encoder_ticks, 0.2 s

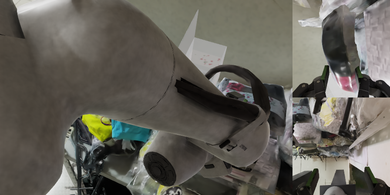R joints -7 -90 -8 -168 -4 107 -7, 243 -333 649, 48 0 -88, 0 -100 0, 91. L joints -90 15 49 -138 148 149 -86, 487 -68 414, 85 -28 -44, -45 6 -89, 54. Camera -47 -52 1099, 56 24 -79, 39 -92 0
1971,1027,1961,139,2005,3262,1968,91,1029,2219,2600,473,3734,3747,1066,54

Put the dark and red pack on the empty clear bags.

1971,1027,1961,139,2005,3262,1968,91,1160,2313,2535,624,3844,3916,946,15
